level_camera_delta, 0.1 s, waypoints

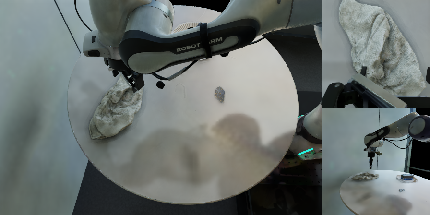R -121 595 396, -4 100 0, 75 4 -66, 88. Camera 717, 0 89 45, 100 0 0

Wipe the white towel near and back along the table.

done
